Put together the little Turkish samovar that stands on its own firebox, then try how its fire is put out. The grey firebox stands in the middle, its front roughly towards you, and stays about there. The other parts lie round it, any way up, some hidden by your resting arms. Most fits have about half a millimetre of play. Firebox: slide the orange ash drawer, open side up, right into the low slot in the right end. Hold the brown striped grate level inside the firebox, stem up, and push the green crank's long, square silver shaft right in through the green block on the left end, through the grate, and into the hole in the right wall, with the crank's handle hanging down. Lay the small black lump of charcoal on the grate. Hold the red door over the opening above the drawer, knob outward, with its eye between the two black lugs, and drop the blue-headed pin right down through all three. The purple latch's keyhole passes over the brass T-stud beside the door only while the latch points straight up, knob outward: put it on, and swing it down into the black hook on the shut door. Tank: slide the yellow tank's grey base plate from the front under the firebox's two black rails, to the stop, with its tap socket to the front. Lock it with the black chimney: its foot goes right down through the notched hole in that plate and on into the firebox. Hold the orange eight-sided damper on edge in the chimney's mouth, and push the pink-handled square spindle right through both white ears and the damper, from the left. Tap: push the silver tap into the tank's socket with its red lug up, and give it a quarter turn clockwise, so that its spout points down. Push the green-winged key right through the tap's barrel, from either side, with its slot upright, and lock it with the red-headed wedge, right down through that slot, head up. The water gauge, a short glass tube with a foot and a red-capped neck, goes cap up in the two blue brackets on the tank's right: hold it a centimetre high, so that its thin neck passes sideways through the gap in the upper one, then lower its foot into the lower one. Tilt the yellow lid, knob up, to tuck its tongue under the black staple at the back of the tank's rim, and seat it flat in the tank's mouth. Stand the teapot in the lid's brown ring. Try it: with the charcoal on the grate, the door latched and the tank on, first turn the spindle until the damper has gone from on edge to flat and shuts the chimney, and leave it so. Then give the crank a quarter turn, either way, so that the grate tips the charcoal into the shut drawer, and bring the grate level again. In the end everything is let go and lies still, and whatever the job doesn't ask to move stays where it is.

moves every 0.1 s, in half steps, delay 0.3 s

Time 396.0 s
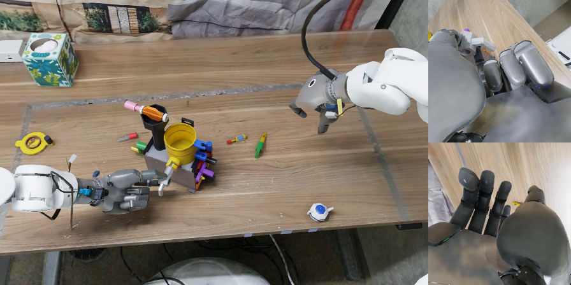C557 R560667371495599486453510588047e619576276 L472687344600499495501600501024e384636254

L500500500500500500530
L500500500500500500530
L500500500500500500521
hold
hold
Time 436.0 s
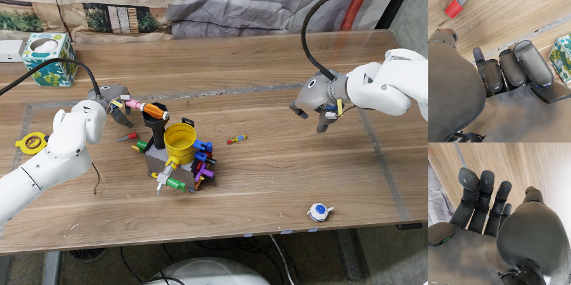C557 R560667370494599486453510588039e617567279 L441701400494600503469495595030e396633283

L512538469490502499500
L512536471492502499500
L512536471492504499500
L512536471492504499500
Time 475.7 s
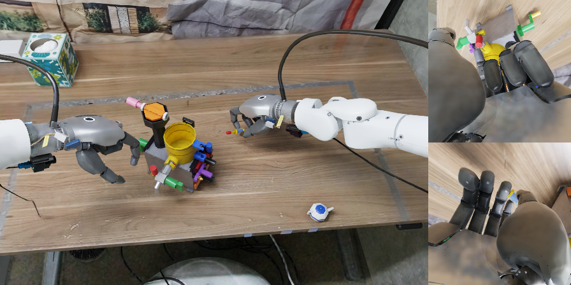C557 R519699387432572482469494595011e603602301 L458666337514598487541506591036e377626245

R491480481497504522492 L558526478510508497500
R497480478497504524492 L570532466510512495500
R501488484497502514492 L550520473504508496500
R499488484497504514492 L548522475504508496500
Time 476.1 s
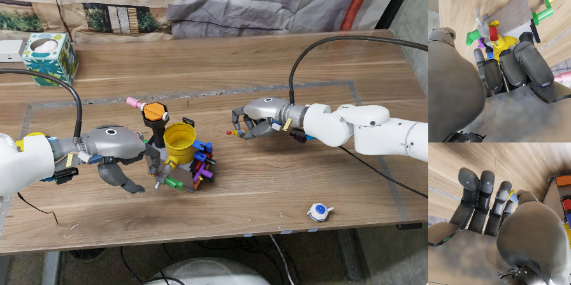C557 R518696383423562482473493596011e606603297 L468671334515599493546499589036e379630244

R495480482497504520492 L556530477510508497500
R492480471495504524492 L568536468510512495500
R497490484495502516492 L548524473504508496500
R497490484497504516492 L544526477506508496500
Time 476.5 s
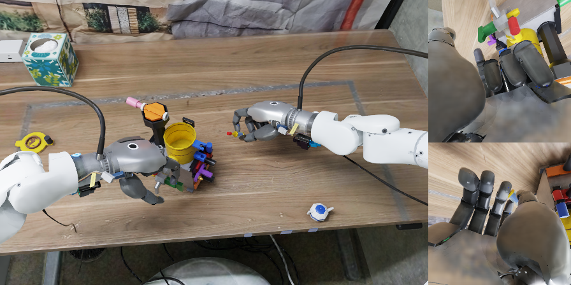C557 R517693379416551483476492597011e608604294 L478676331517599499550492586036e383635243

R493482482497504520492 L551534479510508497500
R492482471495504524492 L564544468508510495500
R495490482497502516492 L544530475504508496500
R497494484497504514492 L540532476504508496500
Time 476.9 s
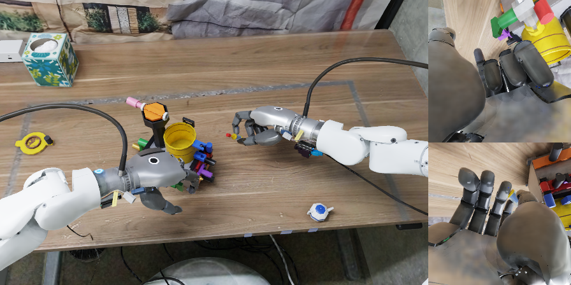C557 R516690375409539484479493598011e609606292 L487682327518598505555486582036e386640242

R493486482497504520492 L545540481510508497500
R490484473495504524492 L558548474510510495500
R495494484495502514492 L540532476504506496500
R495496484495502514492 L535536478502506496500
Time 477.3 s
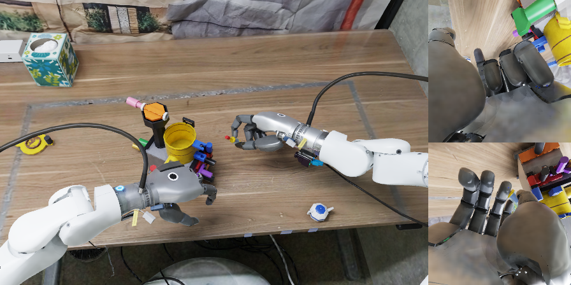C557 R515687370405526485482492598011e610608290 L496689324520597511559479578036e390644241

R493488484497504520492 L543546483508508497500
R488490475495504524492 L552558475510512497500
R489496483495502516492 L535536480506508496500
R485496481495504520492 L513514489
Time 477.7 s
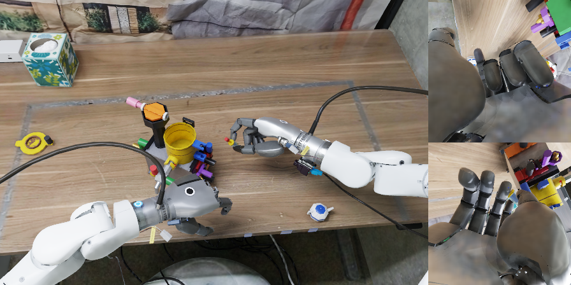C557 R514684367402513486485493599011e610611288 L504697321523596516562473573036e395648240

R479486479494506532492
R472492470492504536492
R472498472492504536492e468562492
R469498480492506536492e460570494
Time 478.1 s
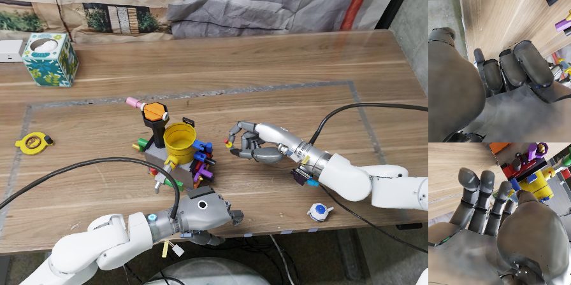C557 R511681363401496489490495599011e607617287 L508701318525595518564470570036e398650240

R471500488492508536492
R478504493495504522492
R480506495498500508492
R482500503
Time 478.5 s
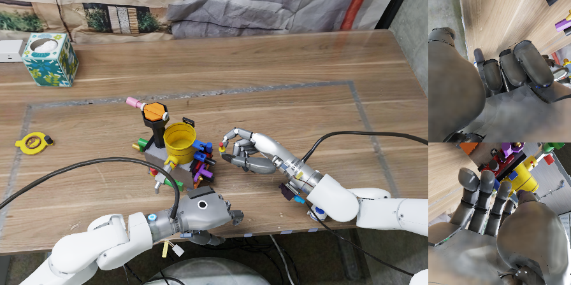C557 R507680359404474493494498600011e603626287 L508701318525595518564470570036e398650240

R480496505500500504492
R480496503
R482496501
R482496501
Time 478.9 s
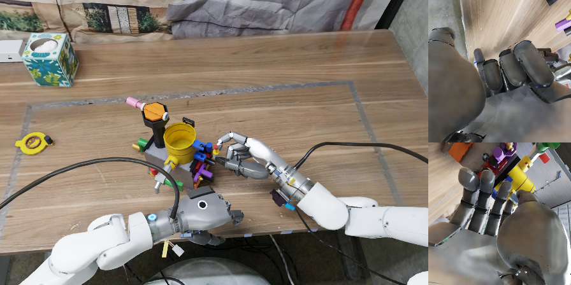C557 R503681358406467495495499600011e598631287 L508701318525595518565470570036e398650240

R482496501
R488496501
R494496504
R496496504
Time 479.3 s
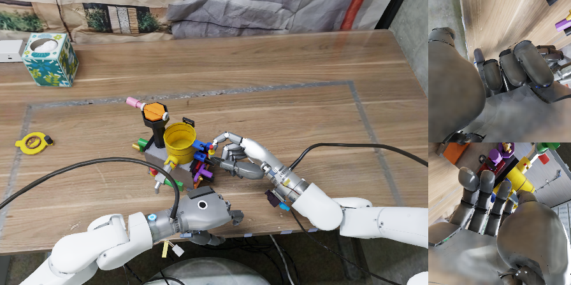C557 R500681358406466495495500600011e597631287 L508701318525595518565470570036e398650240

R496496504
R496496504
R496496504
R498498502
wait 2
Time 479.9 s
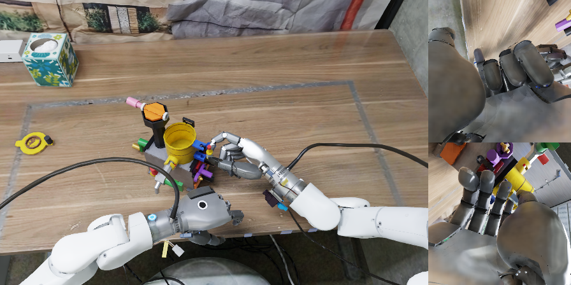C557 R499681358406466495494499600011e597632288 L508701318525595518564470570036e398650240

hold
R502496500492502501492
R502494498484502501492
R500496494488498499492
R502498494
hold
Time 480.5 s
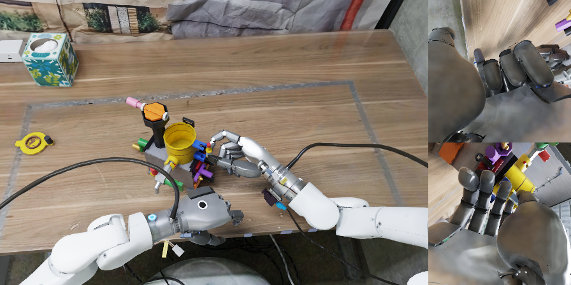C557 R499680358406465498496505600011e598631288 L508701318525595518564470570036e398650240

R502502498
R502502496
R502502496
hold
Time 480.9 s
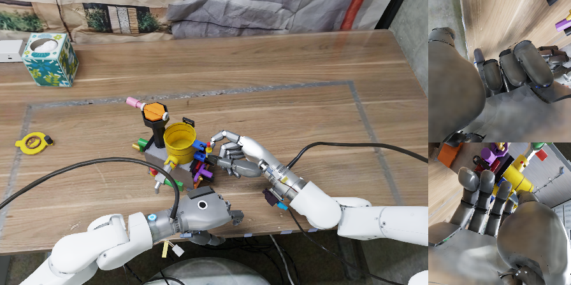C557 R499680358406465498495507600011e600629287 L508701318525595518564470570036e398650240

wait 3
R496500502
R494500502
R492500503
R490500505500498500492
R488498505
R488498507
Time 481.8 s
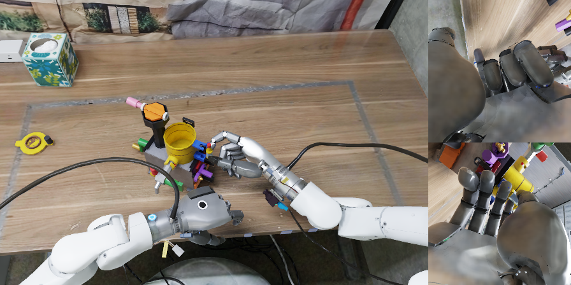C557 R499680358406466498495507600011e599629287 L508701318525595518564470570036e398650240

R488500507
R488500507
R490500507
R488498507
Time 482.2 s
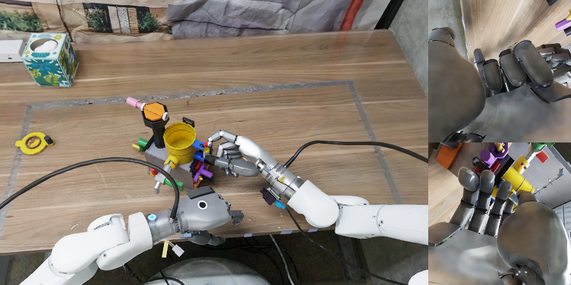C557 R497680358406466497494507600011e599629288 L508701318525595518564470570036e398650240

R490498505
R494498504
R498498504
R500498504
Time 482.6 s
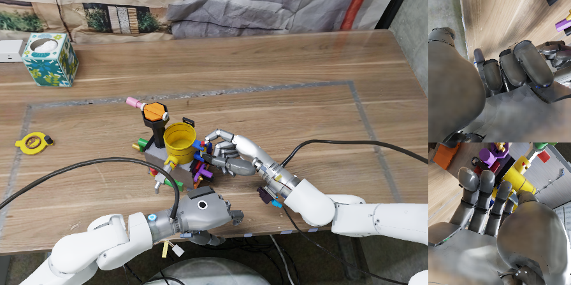C557 R495680359406466497494507600011e598630289 L508701318525595518564470570036e398650240

R500498504
hold
hold
hold
hold
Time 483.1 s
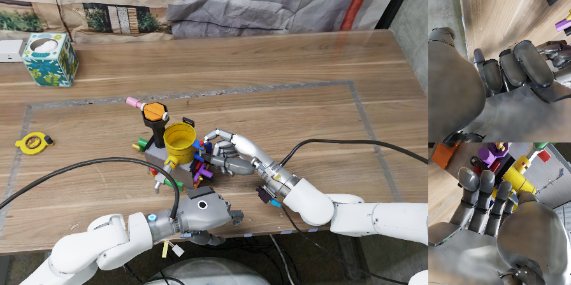C557 R495680360406466497494507600011e597630289 L508701318525595518564470570036e398650240

R500502500
R500504500
R500510498
R500514496
R500516496
R500516496
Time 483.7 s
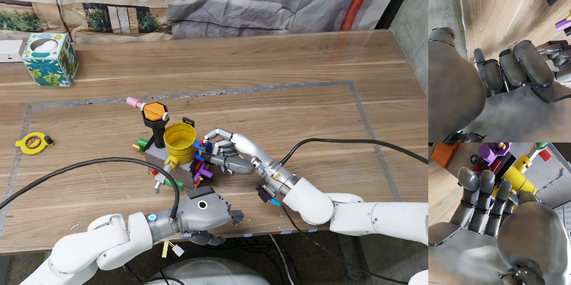C557 R495680360406466497494506600011e597630289 L508701318525595518564470570036e398650240

R500512498
R500510498
R500508498
R500508498
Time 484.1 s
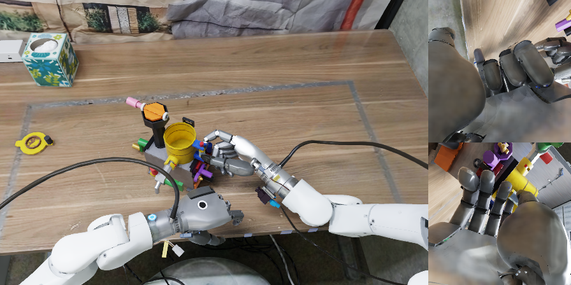C557 R495682360406465496494506600011e595632289 L508701318525595518564470570036e398650240

R500508498
R500508498
R500508498
R500506498
R500506498
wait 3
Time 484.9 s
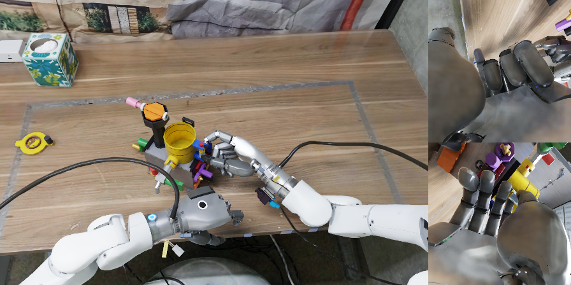C557 R495683360406466497494507600011e595632289 L508701318525595518564470570036e398650240

R500500498500500502525
R500500498500500502525
R500500500498500500517
R500494502
R502492504
R504496504
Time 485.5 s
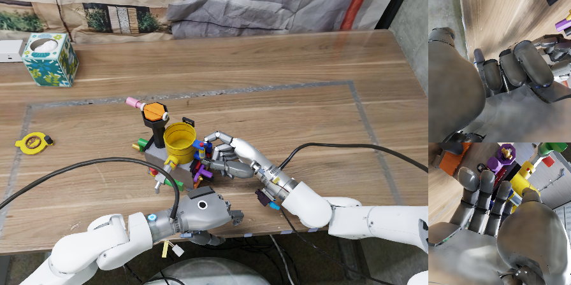C557 R495684359406466497494508600030e595632289 L508701318525595518564470570036e398650240

R502496504
R502498504
hold
hold
hold
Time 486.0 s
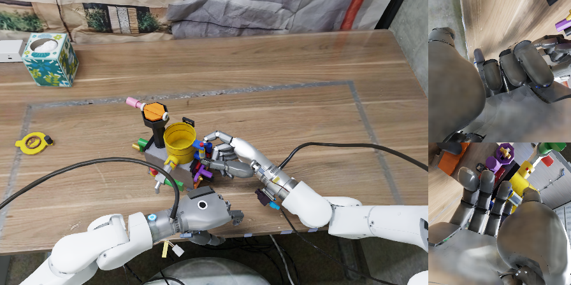C557 R495683360406466497494508600030e595632289 L508701318525595518564470570036e398650240

R516496501 L483478509498496502540
R530494502 L465454518498492504540
R540494505 L456440527500488504532
R526498502 L473460516500492502515
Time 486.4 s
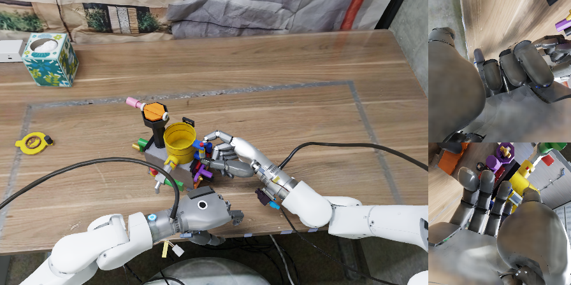C557 R496683359406465497494508600030e596632289 L508700318524596516564472571056e397650239

R524496502502498498500 L469464516500494500506
R528494502504494498500 L457460519498492502500
R538492506504494498500 L446452531500488504500
R526496506 L467466520502494502500
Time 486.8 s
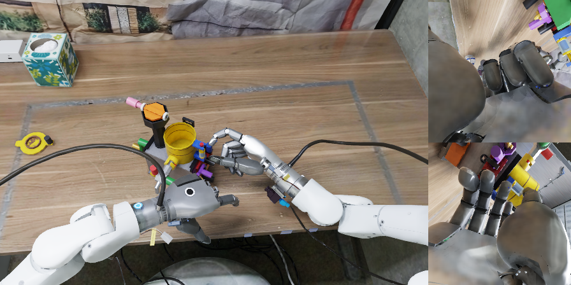C557 R501681360406465496493507600030e598630288 L501691322523596516560473575087e393646239

R522494503506492496500 L465472520500494502500
R522488499512484493500 L452468523498492502500
R528484508515482491500 L440460532500488504500
R515490509510488495500e490508501 L461474522500492504500
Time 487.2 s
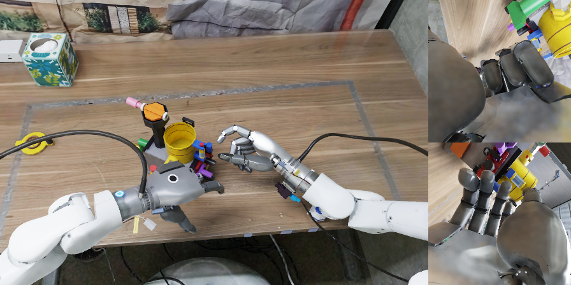C557 R507679360406466490488504599030e598629289 L493684326520597516556475579087e388642238

R515492509510488495500e490512501 L461478520500494502500
R520490503512486493500 L448474523498492502500
R528488508515484489500 L434470534500488504500
R515492509510490493500 L456482525500492504500
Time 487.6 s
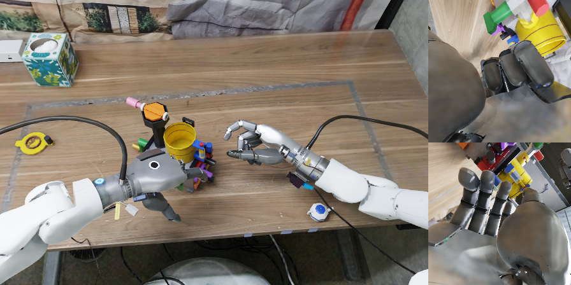C557 R511677361407472477477497597030e597629291 L484679330518597515552477582087e384637238

R513494509511492491500 L456486523500492504500
R518496501511486489500 L444484527498492502500
R526488508515484487500e480518501 L430480536498490504500
R515492509510492493500 L452488525500492504500
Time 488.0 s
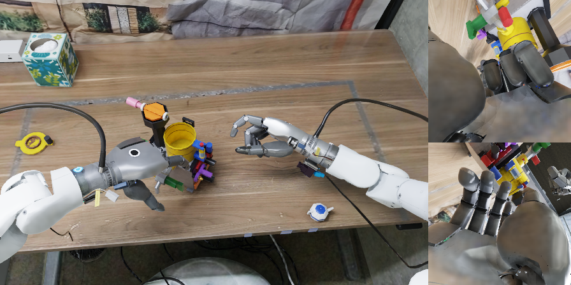C557 R515675361408481467469491594030e594630293 L475674335516598515547479585087e381633237

R517490513510496495500 L454490523500492502500
R522494505513490487500 L444490525498492502500
R525486512515490487500 L430486536498490504500
R519484515510496495500 L454490525500492504500
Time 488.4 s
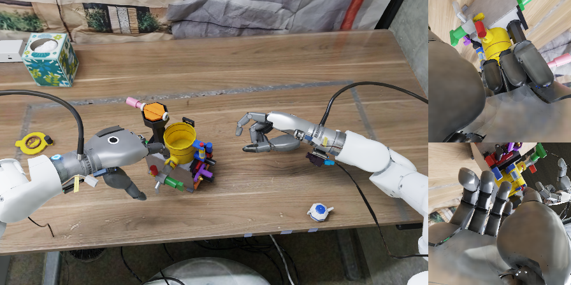C557 R519674362410492457458487590030e591632294 L464671339514598515543480588087e379629237

R517488513510498495500 L454494525500492504500
R520494507513494487500 L444494527498492502500
R525488512515492485500 L428494536498490504500
R517486513510496493500 L452494525500492502500
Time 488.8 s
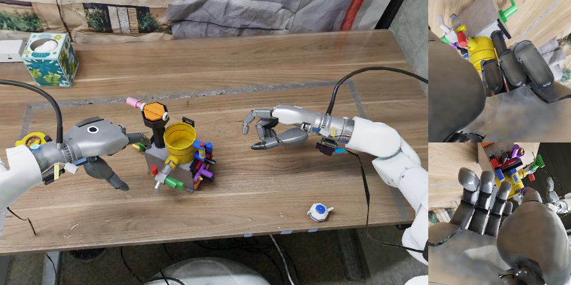C557 R523673362413503451451484586030e588633294 L454669345511598514538482591087e377626237

R515486513510498493500 L452494525500492502500
R520494507513496487500 L444496529498492502500
R526492508515494483500 L430498536498488504500
R517488509511496491500 L454496525500492502500
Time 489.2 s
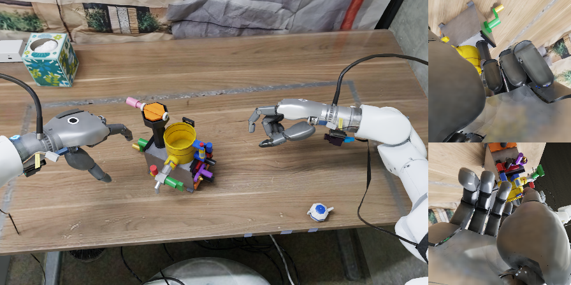C557 R527672364416516448446483582030e588632296 L444669349510599514534484593087e376624238

R516490507509498489500 L454498523498494502500
R518492505511496485500 L444500529498492502500
R526492506513496481500 L430502538498488504500
R518494505509498487500 L456502523498494502500
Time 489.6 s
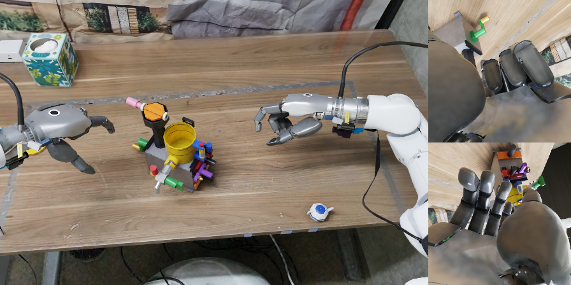C557 R531672365421529446441483579030e590630295 L434669354508599512529486595087e375622240

R516490507509498489500 L456502523498494502500
R520498503511498483500 L444506529498492502500
R524494505513498479500 L430508536498488504500
R514490503509500489500 L456504523500492502500e503508512
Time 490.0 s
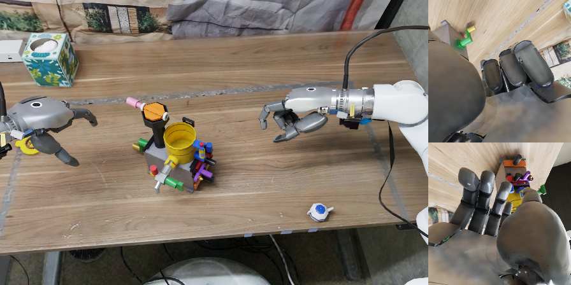C557 R535671365426542447437484576030e595627293 L423669360506599511524488596087e375621242

R514494503507500486500 L457506521498492502500e505510514
R518502501509500481500 L448510527498492502500
R522496503511500479500 L432512536498488502500
R512496501507500486500 L458508523500492502500
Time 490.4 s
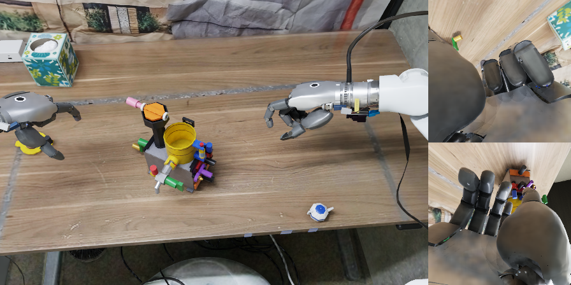C557 R539671366432554450434487574030e600625290 L413671364503599510518490598087e375621246

R512498501507502486500 L458512523498492502500
R518500501509502481500 L450516529498492502500
R522496501511502479500 L434520534498488502500
R512496501507502486500 L461512522498492502500
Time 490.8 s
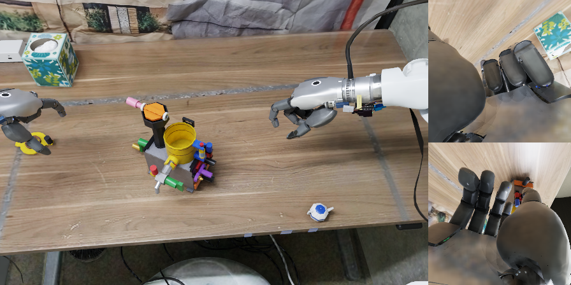C557 R543671367440565454433491574030e604623287 L403673369501600509512491599087e375622249

R510498499505502486500 L461516522498492502500
R516502501507504480500 L450522529498490502500
R520498501509504477500 L438528532496486502500
R510498499507502486500 L463516522498490502500
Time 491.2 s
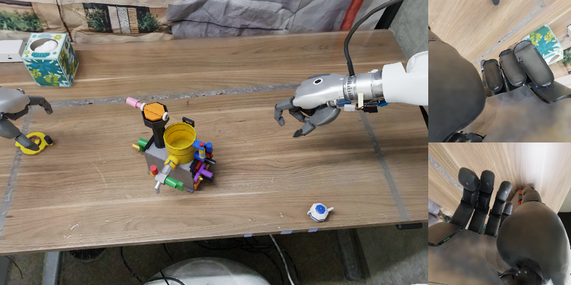C557 R546670368448574459434495575030e608620283 L393677374499600507506493600087e376622254

R510498499507502486500 L465520522498490502500
R516500501507506480500 L456530525498488502500
R516496501509506479500 L446538531496484504500
R508500497507502486500 L467524520498490502500
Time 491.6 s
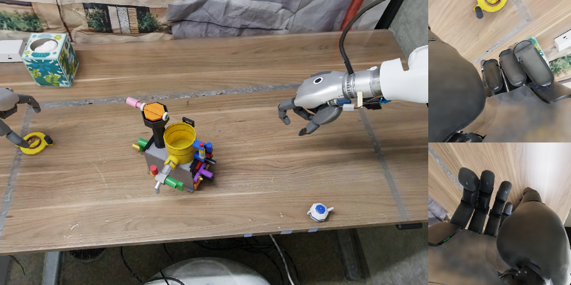C557 R549670369456582464435498576030e611618280 L384681378497600505499495600087e377623259

R508500497505504486500 L473530518498488502500
R514500501507508480500 L467544520496484504500
R516498501509506479500 L465554522494482504500
R508500497505502486500 L479534517498488502500
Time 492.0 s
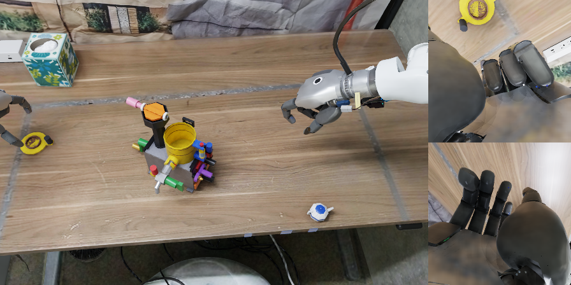C557 R553669369466589470438502579030e614616276 L374688383494600502490497599087e380625265

R506500496503504488500e499510492 L491530509500492500500
R508500501505506486500e499514490 L498536506498494500500
R502496500507506488500 L500540502496494502500
R500498498505504490500 L502530504
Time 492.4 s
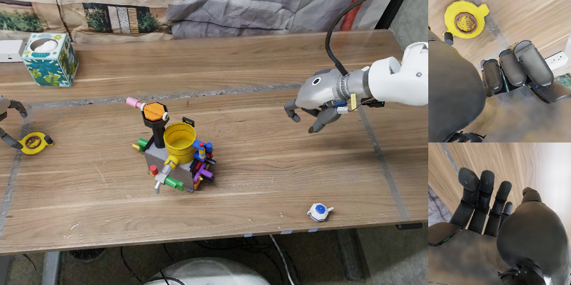C557 R556669370477594476442507581030e615614274 L369696386493600500480499598087e383627268

R502500496502504492500 L502522504500496500500
R502500498502504494500 L500520502
R502502498502502494500e494514498 L500516502
R506500498505504490500e496514498 L502510500
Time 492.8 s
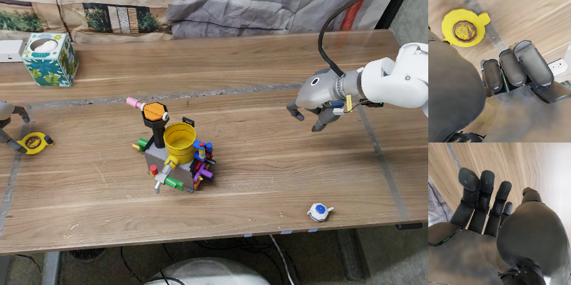C557 R557668370483596480446508584030e615615273 L368703386492600498477500597087e384629270

R506498500507508486500 L504500504
R506496500507508482500 L504498504
R502498498505506486500 L504498504
R494500496502502494500 L502500502
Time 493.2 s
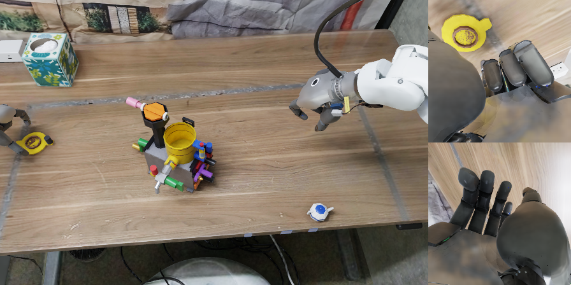C557 R559668371490598484450509586030e615616272 L368705386492600497476501597087e385629270

R494500498 L502500502
R496502498
hold
hold
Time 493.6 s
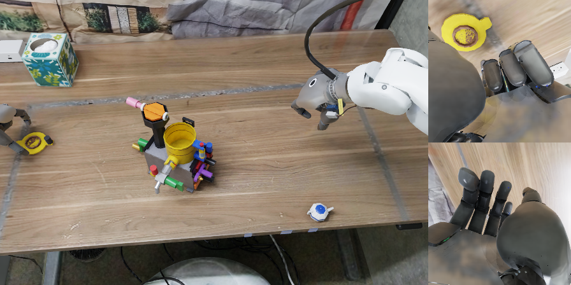C557 R560667371496599487453510588030e615617272 L368705386492600497476501597087e385630270

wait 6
L515490509496484508460
L531482516493470514460
L563470522495468512466
L569468522495468512485
L567466524495466512494
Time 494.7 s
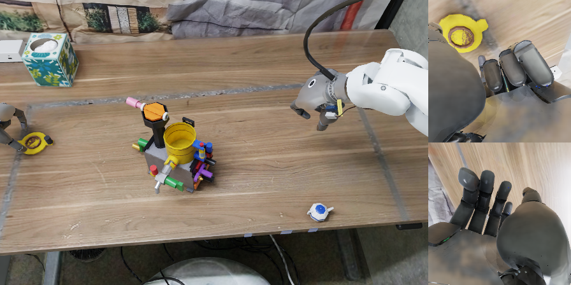C557 R560667371495599487453510588030e615617272 L369703387487599493465502594046e386632269

L563472524495470510500
L547480521498482506500
L535490514496480508500
L527496510493470512500
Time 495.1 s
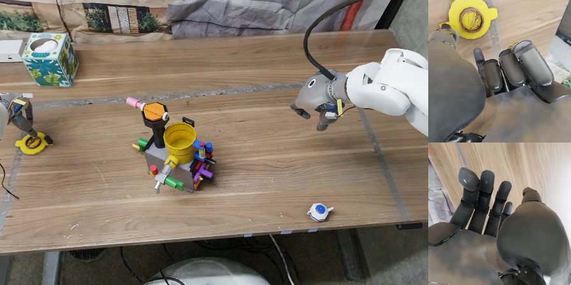C557 R560667371495599487453510588030e615617272 L378699390480597485445502584030e391637270

L527510510496478506500
L516520503496490502500
L496520494496494502500
L496516496498496502500
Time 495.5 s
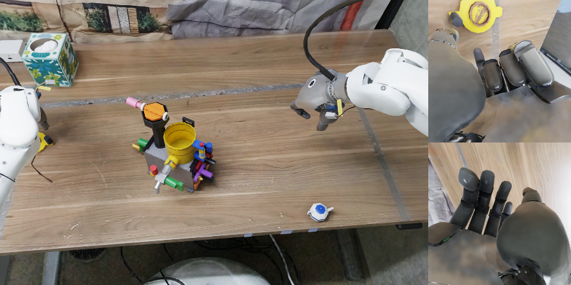C557 R560667371495599487453510588030e615617272 L385697394477595478431500572030e399639279

L498516498500496502500
L498516498500496502500
L498516496498496502500
L498510498
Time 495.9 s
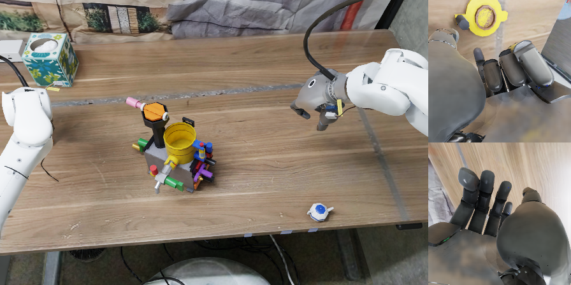C557 R560667371495599487453510588030e615617272 L385700393477594476429500570030e402640281

hold
hold
hold
hold
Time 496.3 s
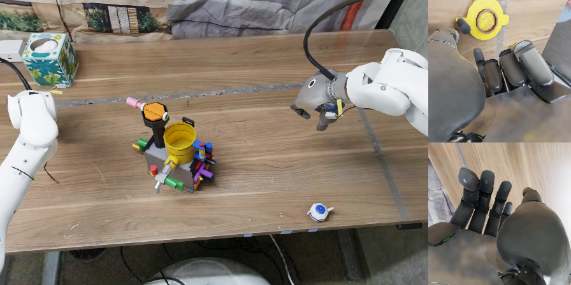C557 R560667371495599487453510588030e615617272 L384703393476594475427500569030e404640282

L496516496
L494528494
L497534490
L497532490500498498500
L497526492
L497522490
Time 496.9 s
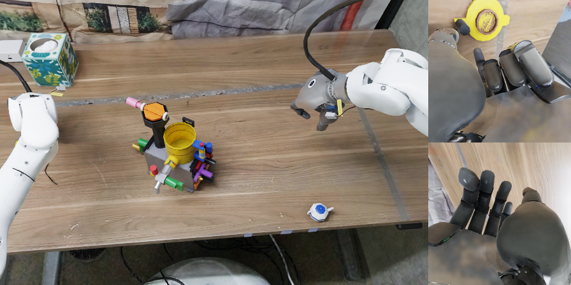C557 R560667371495599487453510588030e615617272 L383706392476594475427499569030e404641282

L497520492
L498518494
L498518494
L498518494
